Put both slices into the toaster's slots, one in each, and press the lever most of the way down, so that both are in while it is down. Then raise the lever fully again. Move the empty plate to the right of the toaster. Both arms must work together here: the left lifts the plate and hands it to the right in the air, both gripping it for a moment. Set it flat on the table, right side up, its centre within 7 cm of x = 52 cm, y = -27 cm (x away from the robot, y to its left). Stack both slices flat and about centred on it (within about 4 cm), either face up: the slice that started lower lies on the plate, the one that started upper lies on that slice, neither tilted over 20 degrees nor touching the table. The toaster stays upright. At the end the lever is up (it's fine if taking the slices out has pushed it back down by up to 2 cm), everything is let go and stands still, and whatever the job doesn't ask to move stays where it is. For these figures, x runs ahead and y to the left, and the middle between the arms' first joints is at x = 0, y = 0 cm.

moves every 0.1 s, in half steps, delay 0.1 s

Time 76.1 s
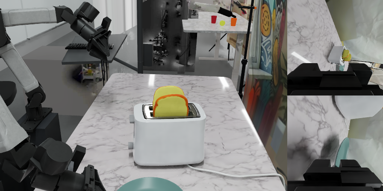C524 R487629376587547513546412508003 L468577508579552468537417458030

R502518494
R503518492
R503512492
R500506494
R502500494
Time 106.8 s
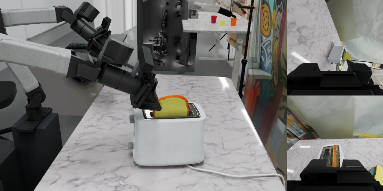C524 R514592438587544522512524404009 L469577508579552468537417458030

R505444486500500498492
R498432480500500500492
R496424474
R493426467500500506492
R488446471499500510492
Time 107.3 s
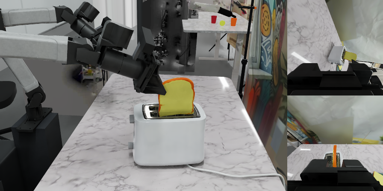C524 R517577436590538521512524404009 L469577508579552468537417458030

R486466477499498514492
R483504487499498516492
R485528493497498518492
R484538497497498518492
R488532497499498514492
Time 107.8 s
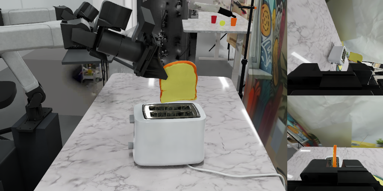C524 R517567433590538521512524404009 L469577508579552468537417458030

R490520497499498510492
R492510497500498506492
R494506498
R496502498
hold
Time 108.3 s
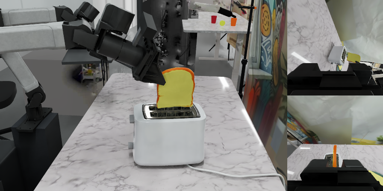C524 R516570433588542521512524404009 L469577508579552468537417458030

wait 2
R500496500
R500496500
R500496500
R500496500
R500496500
R500496500
R497496486510504499492
R492496471518508499492
R486498451532514501492
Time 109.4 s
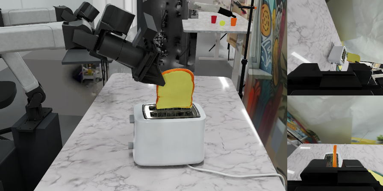C524 R516571432588543521511525404009 L469577508579552468537417458030

R479496438544520502492
R475486438550522496492
R476476444555522492492
R478480452555520490492
R482486454557520491492
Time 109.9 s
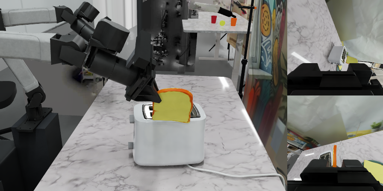C524 R512577416588544518495546412009 L469577508579552468537417458030

R482500452557520493492
R482510450557520493492
R480516450557520493492
R480516450555520490492
R486498471541514489492
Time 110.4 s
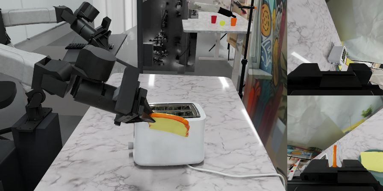C524 R508586403590540515480571433009 L469577508579552468537417458030

R488496471539512487492
R489498467539514485492
R486502473535510489492
R483518461537514493492
R483520459539514491492
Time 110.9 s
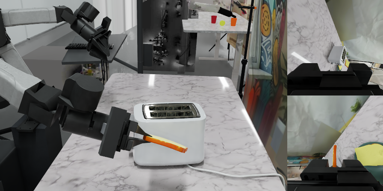C524 R505593393592537514473584453009 L469577508579552468537417458030

R485524467535512493492
R485536463537514495492
R487544459539514495492
R491546465536512497492
R487560463538514499492
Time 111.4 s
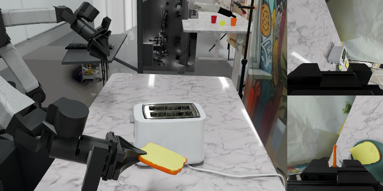C524 R502600384594532510471592474009 L469577508579552468537417458030

R487556465538514499492
R488546473536512497492
R490540475536514499492
R491532483534514497492
R493528489532512497492
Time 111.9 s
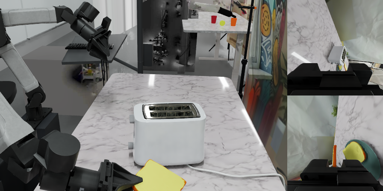C524 R500610376594533507468595497009 L469577508579552468537417458030

R493526491528510498492
R494526496520506500492
R494524500514504499492
R494526504510502499492
R494530506508502499492
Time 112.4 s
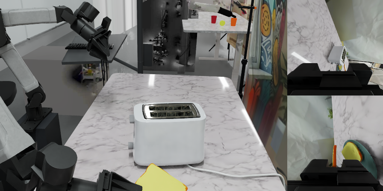C524 R500614374595531505469595509009 L469577508579552468537417458030

R494532506508502501492
R494530506508502501492
R494522506506502500492
R494516506
R494512506
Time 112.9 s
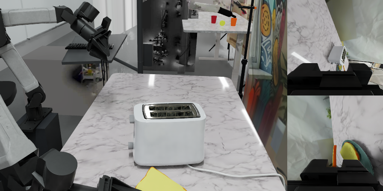C524 R500617374595530505469595511009 L469577508579552468537417458030

R494514506
R492516505
R494514506
R496510504
hold
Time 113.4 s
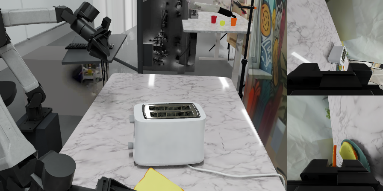C524 R499618374595531505469594512009 L469577508579552468537417458030

hold
hold
hold
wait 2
R500512498
R500522498502498500492
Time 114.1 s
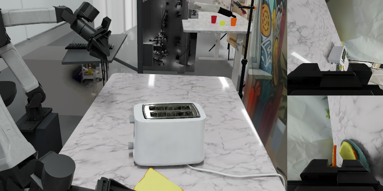C524 R499618374595530505469594513009 L469577508579552468537417458030

R498534498
R498538498
R498522498502496498514
R500504496
R502492496498496500515
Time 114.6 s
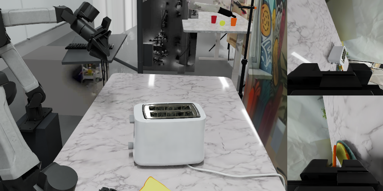C524 R498625374595532506468594514017 L469577508579552468537417458030

R502488498498496504500
R504498500492494519506
R506504500487492533506
R506502500483490543508
R502500502480490549505
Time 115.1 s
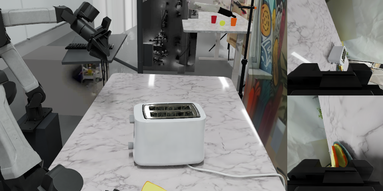C524 R499628374591541507458590512030 L469577508579552468537417458030

R495506508482490553509
R489518515481488557505
R481526517483488561508
R475532514483490563505
R459532511488492551505
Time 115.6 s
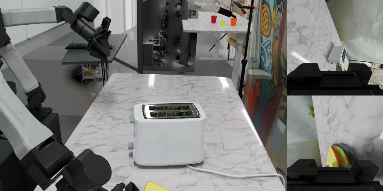C524 R502627373576564505436577500043 L469577508579552468537417458030

R441540509492494544500
R423532510497494534500
R423506508498496522500
R427462512497496514500
R433416507496496506500
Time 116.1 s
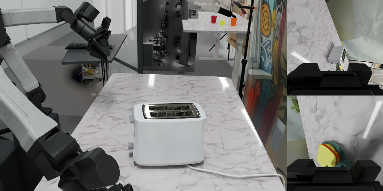C524 R494633376561579506421561496045 L469577508579552468537417458030

R444380503494498498500
R443370505
R447390508
R451408508
R463440507
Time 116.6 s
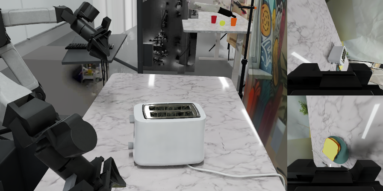C524 R485615377562578504422562494045 L469577508579552468537417458030

R471462506502496504500
R480474504
R486474503
R490470501
R494468502
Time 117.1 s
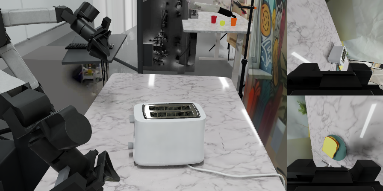C524 R482612377560580505420560495045 L469577508579552468537417458030

R496470500
R496476500
R498486502
hold
hold
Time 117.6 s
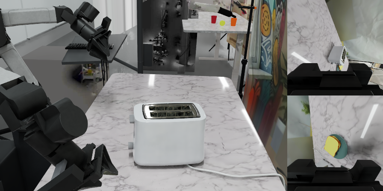C524 R481608377561579505421561493045 L469577508579552468537417458030

hold
hold
hold
hold
hold
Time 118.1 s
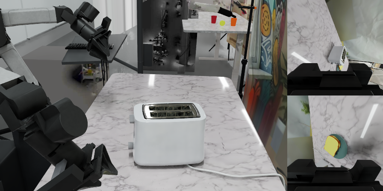C524 R481608377561579505421561493045 L469577508579552468537417458030

hold
hold
hold
hold
hold
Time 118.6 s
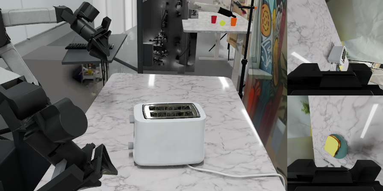C524 R481608377561579505421561493045 L469577508579552468537417458030

hold
hold
hold
hold
hold
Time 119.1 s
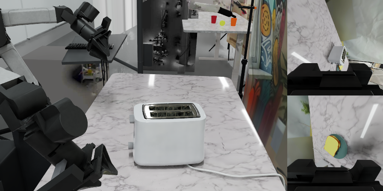C524 R481608377561579505421561493045 L469577508579552468537417458030

done
